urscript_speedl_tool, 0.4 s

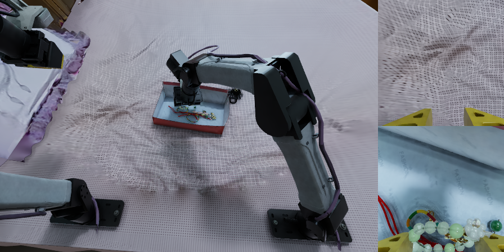R -29 504 483, -16 92 35, 98 11 17, 44. L -345 237 369, 1 87 49, 100 2 -5, 22. Camera 548, -2 81 59, 100 3 0

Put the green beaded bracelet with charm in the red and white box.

speedl(in_tool([-0.001, -0.002, 0.001, 0.00, 0.01, 0.00]), a=5) # right
rq_move(255) # right
speedl(in_tool([0.000, 0.000, 0.000, 0.00, 0.00, 0.00]), a=5) # left
rq_move(193) # left
